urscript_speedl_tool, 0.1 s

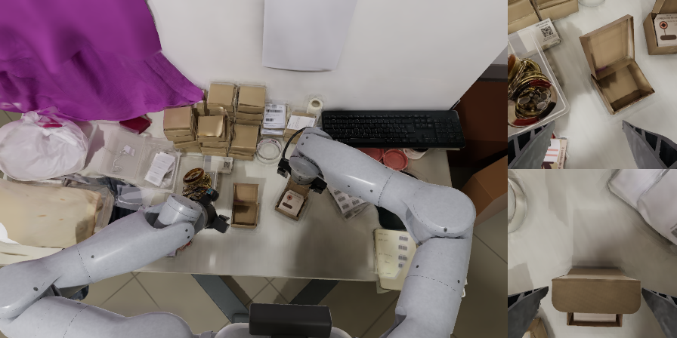R 141 1091 403, 3 100 5, 89 0 -46, 82. L -102 1061 302, 22 91 34, 85 -1 -53, 60. Camera 1190, 1 93 38, 100 -1 0

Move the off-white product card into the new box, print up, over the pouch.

speedl(in_tool([-0.001, -0.005, -0.073, 0.00, 0.21, 0.02]), a=5) # right
rq_move(0) # right
speedl(in_tool([0.000, 0.000, 0.000, 0.00, 0.00, 0.00]), a=5) # left
rq_move(68) # left
